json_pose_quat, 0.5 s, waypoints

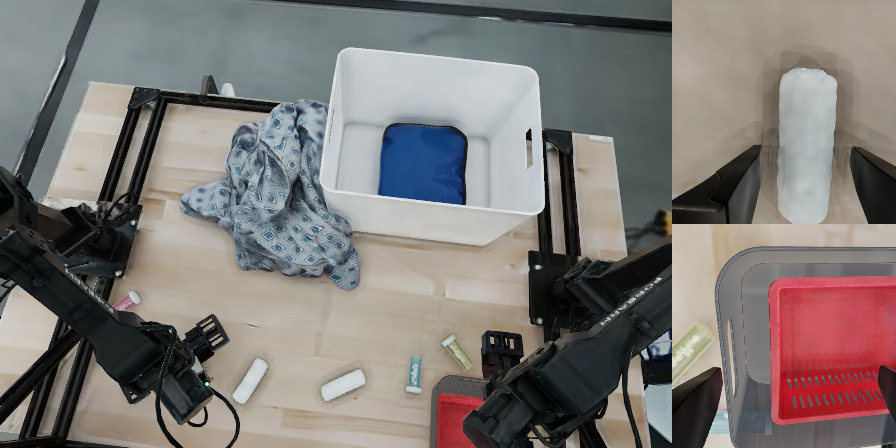R -212 -278 114, -15 0 -99, -99 -1 15, 78. L -194 237 23, 3 2 -100, -65 76 0, 44. Camera -230 -25 873, 36 3 -93, 11 -99 2
{"right": {"position": [-0.212, -0.278, 0.114], "rotation": [0.051, 0.707, -0.703, -0.054], "gripper": 0.078}, "left": {"position": [-0.194, 0.237, 0.023], "rotation": [0.015, -0.345, 0.938, 0.004], "gripper": 0.044}}

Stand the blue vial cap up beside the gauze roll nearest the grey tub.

{"right": {"position": [-0.211, -0.279, 0.114], "rotation": [0.051, 0.708, -0.703, -0.053], "gripper": 0.079}, "left": {"position": [-0.195, 0.236, 0.045], "rotation": [0.015, -0.345, 0.938, 0.005], "gripper": 0.045}}
